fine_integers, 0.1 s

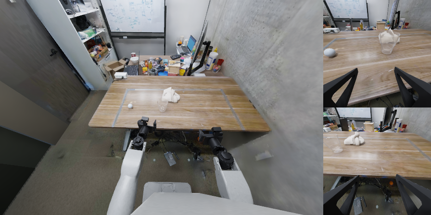R 453 -243 101, 93 2 -37, 3 -100 2, 89. L 548 156 72, 94 -21 -27, -21 -98 1, 89. Camera 159 58 715, 63 1 -78, 1 -100 0
45301,-24329,10110,-25955,-487,-17651,8881,54840,15643,7237,23828,-2466,18129,8886

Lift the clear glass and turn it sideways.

45300,-24331,10110,-25960,-477,-17652,8881,57576,13599,6863,23371,-2974,18264,8886
